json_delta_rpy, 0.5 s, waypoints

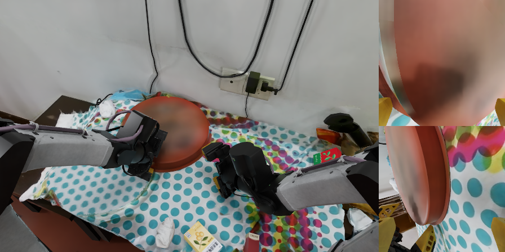R 292 -67 63, 65 51 -56, -44 -35 -83, 89. L 340 103 51, 53 -25 -81, 74 -34 58, 94. Camera -97 -6 674, 66 1 -75, 1 -100 0

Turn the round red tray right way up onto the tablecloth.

{"right": {"position": {"x": 29.2, "y": 22.8, "z": 0.1}, "rotation": {"roll": 0.2, "pitch": -0.1, "yaw": 3.6}}, "left": {"position": {"x": 18.0, "y": -0.9, "z": 29.9}, "rotation": {"roll": -0.7, "pitch": -4.1, "yaw": 1.4}}}
